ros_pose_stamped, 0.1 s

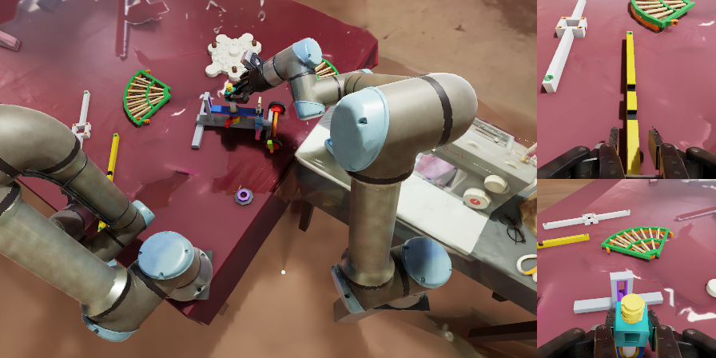R 532 193 181, 17 74 -65, 98 -22 1, 33. L 237 593 31, 71 9 -70, 11 -99 -1, 33. Camera -198 44 975, 47 3 -88, 3 -100 -1
right_pose: {position: {x: 0.5317, y: 0.1929, z: 0.1807}, orientation: {x: -0.708, y: -0.570, z: -0.327, w: 0.259}}
right_gripper: {position: 0.0333}
left_pose: {position: {x: 0.2368, y: 0.5933, z: 0.0314}, orientation: {x: -0.920, y: -0.050, z: -0.388, w: 0.025}}
left_gripper: {position: 0.0334}

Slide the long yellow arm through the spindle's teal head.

right_pose: {position: {x: 0.5317, y: 0.1927, z: 0.1807}, orientation: {x: -0.708, y: -0.570, z: -0.327, w: 0.259}}
right_gripper: {position: 0.0000}
left_pose: {position: {x: 0.2453, y: 0.5947, z: 0.0229}, orientation: {x: -0.920, y: -0.051, z: -0.388, w: 0.024}}
left_gripper: {position: 0.0339}
